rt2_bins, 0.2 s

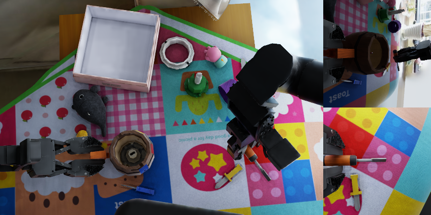R 279 -203 36, -23 -12 -97, -49 87 1, 20. L 288 153 67, 2 -88 -47, -100 -2 0, 16. Camera 144 16 1115, 23 -2 -97, -9 -100 0

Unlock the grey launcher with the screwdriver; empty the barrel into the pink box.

0 123 143 155 144 114 135 255 128 128 128 128 128 128 255
